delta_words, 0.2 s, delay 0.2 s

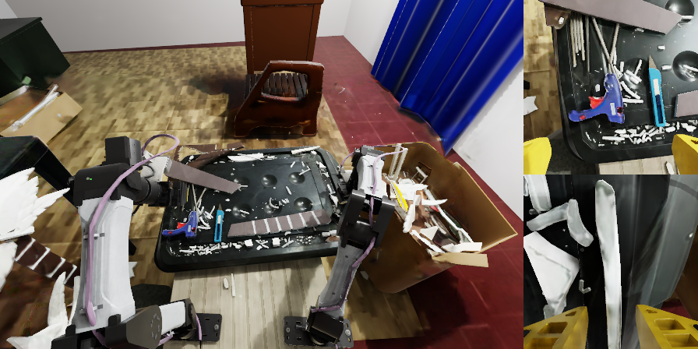R 325 728 467, 0 100 0, 99 -1 14, 32. L -277 501 343, 1 87 49, 100 -1 -2, 79. Camera 754, -1 77 64, 100 2 0

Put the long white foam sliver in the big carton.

R down 5 near 1 tipnear 1 close 1 L right 0 open 1
